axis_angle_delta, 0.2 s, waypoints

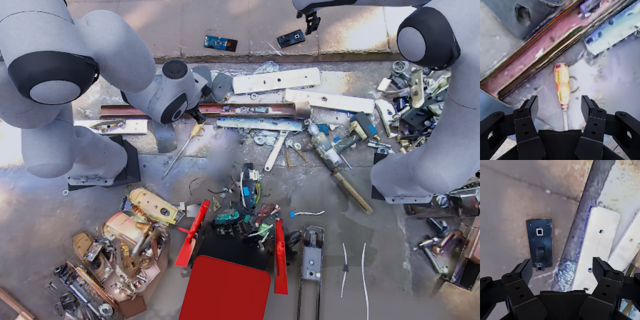R 560 -179 221, 0 -1 -100, -91 -41 1, 73. L 198 223 116, -1 0 -100, -54 -84 0, 54. Camera -224 18 1141, 25 1 -97, 6 -100 0

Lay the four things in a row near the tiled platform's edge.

right position: 0.0 0.0 0.0; gripper: 7.3
left position: -2.2 0.4 -4.2; rotation: -0.07 -0.15 0.99 4.2; gripper: 5.4
